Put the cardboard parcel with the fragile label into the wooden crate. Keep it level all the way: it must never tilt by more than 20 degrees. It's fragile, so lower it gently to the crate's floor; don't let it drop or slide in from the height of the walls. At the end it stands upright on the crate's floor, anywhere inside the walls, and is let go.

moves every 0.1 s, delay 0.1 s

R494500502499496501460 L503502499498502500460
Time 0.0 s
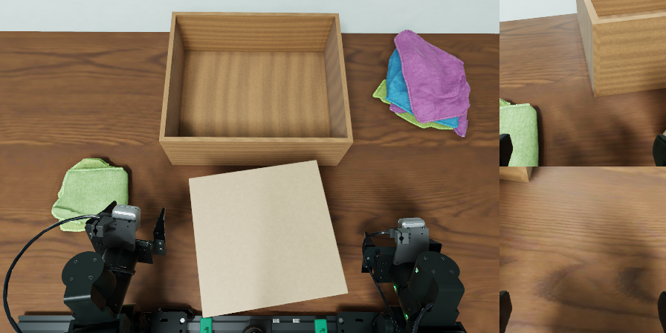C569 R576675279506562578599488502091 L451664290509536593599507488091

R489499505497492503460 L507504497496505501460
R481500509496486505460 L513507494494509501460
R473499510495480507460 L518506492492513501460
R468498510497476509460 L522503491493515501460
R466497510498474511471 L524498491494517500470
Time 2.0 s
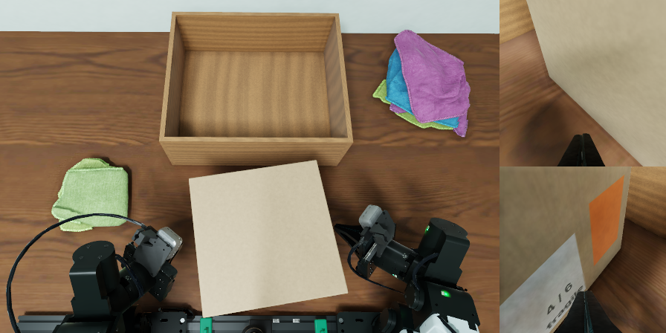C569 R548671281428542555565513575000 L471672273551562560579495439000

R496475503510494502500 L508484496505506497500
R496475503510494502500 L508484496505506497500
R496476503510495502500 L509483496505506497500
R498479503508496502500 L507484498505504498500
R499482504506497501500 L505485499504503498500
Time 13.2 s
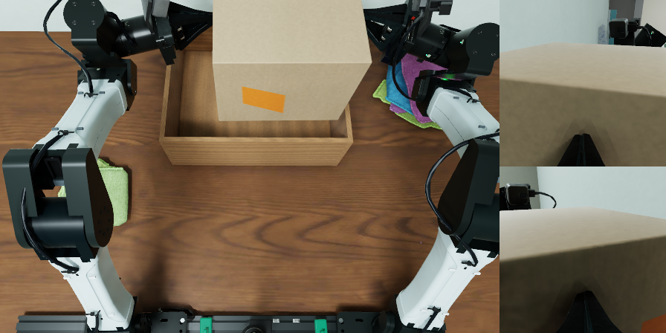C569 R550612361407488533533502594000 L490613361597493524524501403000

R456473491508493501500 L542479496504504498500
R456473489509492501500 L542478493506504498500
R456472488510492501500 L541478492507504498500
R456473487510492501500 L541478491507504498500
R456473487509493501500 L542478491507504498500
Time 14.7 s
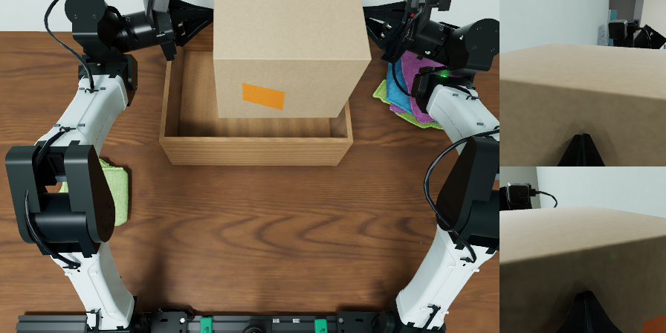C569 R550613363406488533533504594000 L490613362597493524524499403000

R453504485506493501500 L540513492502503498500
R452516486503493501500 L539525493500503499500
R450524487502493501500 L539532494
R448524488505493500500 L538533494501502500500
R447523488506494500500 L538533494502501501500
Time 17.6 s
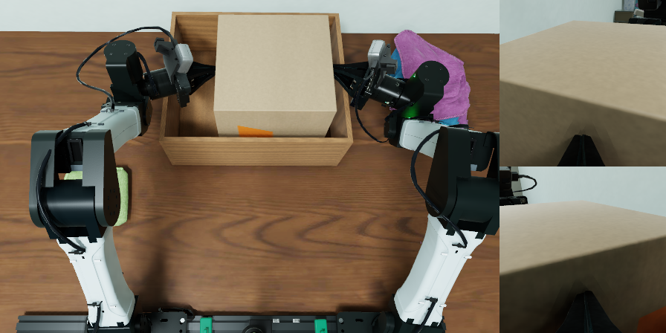C569 R548652363409498542542503591000 L488654364593509536536501407000

R465523482497490499500 L538525481492509500500
R465523482497490499500 L538524481492509500500
R465523482497490499500 L538524481492509500500
R464523482497490499500 L538525481492509500500
R464523482497490499500 L538524481492509500500
R465523482497490499500 L538525481492509500500
R471520485497492499500 L532521484493507500500
R477517488498494499500 L525518487494506500500
R483514490498495499500 L519515489495504500500
R488511493499497499500 L514511492496503500500
R493507495499498500500 L507508494497502500500
R499504497500499500500 L501505496498500500500
R504501498500502500500 L495502498499498500500
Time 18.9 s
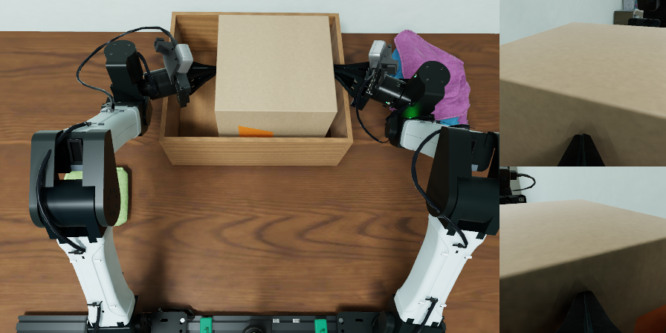C569 R548652363410498543543503590000 L488654364593508536536501407000

R510498499500504500500 L488500499499495501500
R519494498499511500500 L480495498498488501500
R529489496499518499500 L472491497497482502500
R535481493498524497500 L465485496497476503500
R542474495500529494500 L458484500496470504500
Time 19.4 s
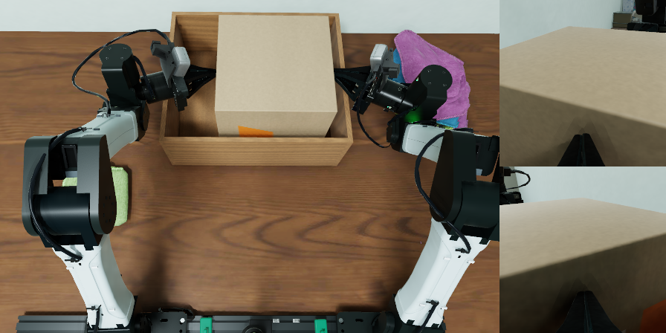C569 R549652360411500546546506589000 L486651360592508538538501408000

R543472494500531491500 L459486498495468504500
R542474492500531489500 L461489496494468504500
R537478488499529489540 L464492492493469503540
R535481486499527489540 L466493490493470503540
R530487488499523491540 L471498493493474502540
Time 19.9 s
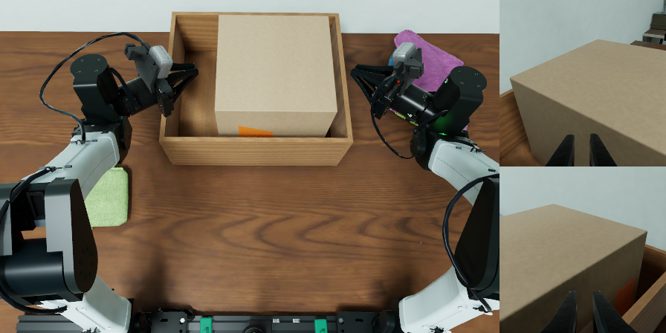C569 R557640353426510566567507574020 L477640354580511559559502420020

R527493491500520493540 L474502496494477502540
R524502497499516495540 L477510502493481502540
R522509500498513496532 L480516504493485501532
R520511501498511497515 L482517506494487501515
R518510500498510497500 L483517505495488501505
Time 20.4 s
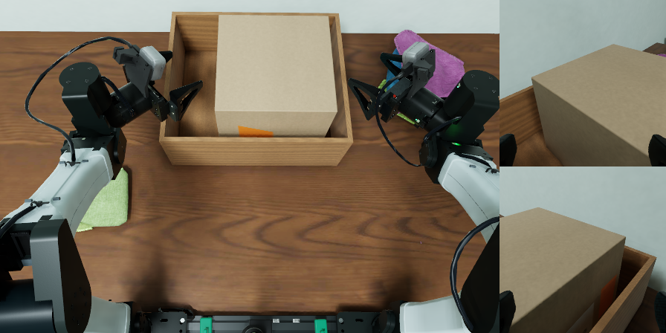C569 R560635350435513575575502566089 L474635351572513568569502427087

R517509500498509498500 L484516505495489501500
R517508500498509498500 L484516504495489502500
R515506500499507498500 L485511505497490502500
R510503500500505499500 L487507505498492501500
R505501500 L491502504499494501500
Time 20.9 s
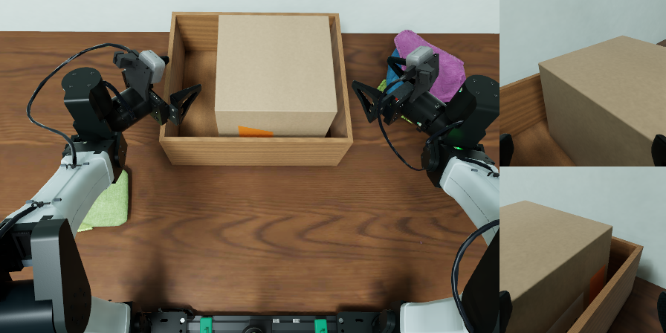C569 R563637350440515579580502560091 L472639351568516572573499432089

L495500502500497501500
hold
hold
hold
hold
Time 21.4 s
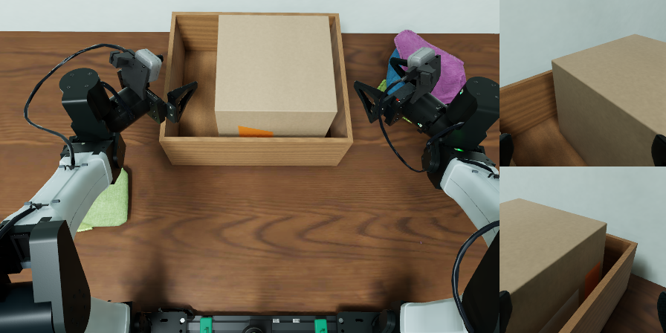C569 R564637350442516580581501559091 L470639352564517575576500435089

hold
hold
hold
hold
hold
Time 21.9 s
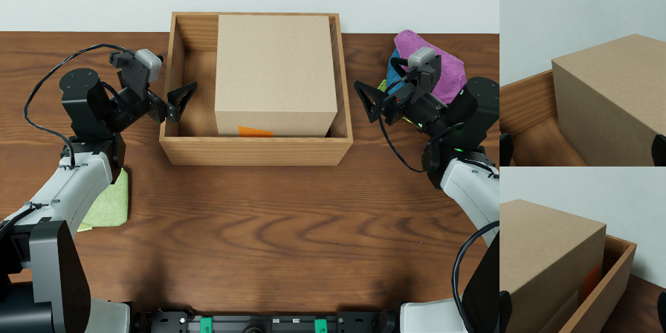C569 R564637350442515580581501559091 L470639352564517575576500435089

hold
hold
hold
hold
hold
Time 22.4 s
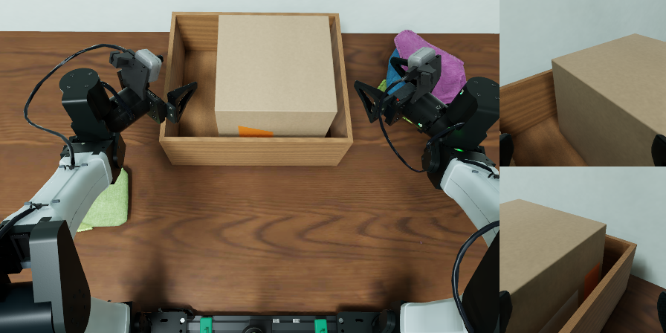C569 R564637350442515580581501559091 L470639352564517575576500435089

hold
hold
hold
hold
hold
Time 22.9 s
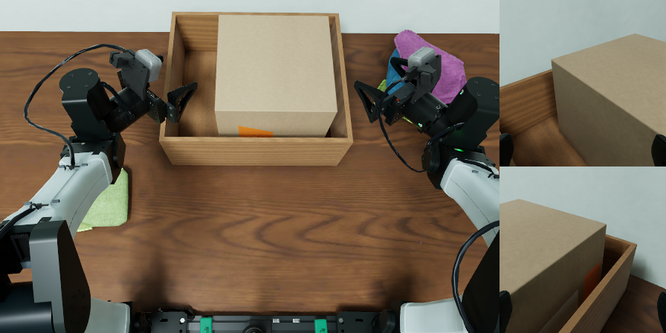C569 R564637350442515580581501559091 L470639352564517575576500435089

done
